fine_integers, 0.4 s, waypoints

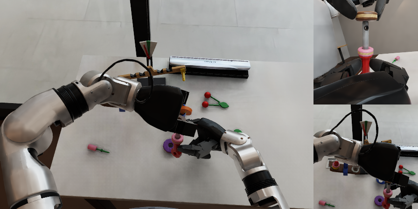R 249 -48 85, -43 90 11, 86 44 -24, 15, tips -12 67 124, -12 90 121, -48 37 56. L 272 -45 174, 15 -33 -93, -63 -76 17, 32, tips 23 65 122, 26 105 127, 51 42 48. Camera 0 -6 709, 50 1 -86, 1 -100 -1
24883,-4792,8455,-9471,-11602,-7128,1456,-1220,6727,12367,-1201,9019,12143,-4799,3660,5609,27178,-4514,17419,26903,-9254,3696,3214,2327,6475,12215,2612,10465,12747,5088,4238,4766

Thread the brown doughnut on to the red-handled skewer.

24891,-4748,8476,-9505,-11583,-7117,0,-1221,6724,12363,-1212,9055,12154,-4799,3660,5605,26669,-4439,15832,27003,-9213,3680,0,2326,6477,12214,2618,10490,12752,5084,4240,4752
